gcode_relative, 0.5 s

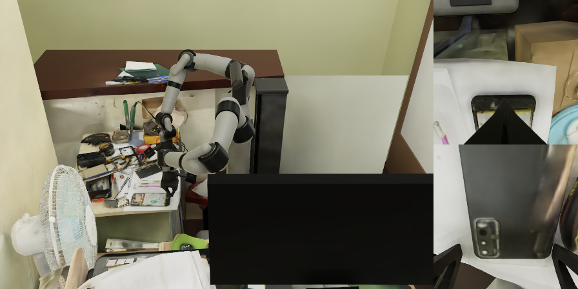R 352 -99 14, 1 1 -100, 52 -85 0, 88. L 317 155 37, 0 1 -100, 3 100 1, 0. Base. Camera 146 1550 1245, -1 -83 -56, -100 2 0

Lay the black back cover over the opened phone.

T1 G91 G1 X0.7 Y-1.5 Z-2.2 A-0.3 B0.0 C-0.3 S76.7
